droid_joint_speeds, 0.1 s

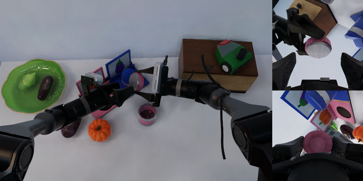R joints 16 124 -73 -73 -56 5, 437 5 149, 33 91 -24, -78 12 -61, 64. L joints -12 110 -50 54 -58 -69, 406 55 164, 54 -82 -20, 56 53 -64, 85. Camera 3 2 855, 49 1 -87, -1 -100 -2

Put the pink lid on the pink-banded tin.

[0.00, 0.00, 0.00, 0.00, 0.00, 0.00, 0.52, 0.00, -0.04, 0.03, -0.02, 0.07, 0.00, 0.15]
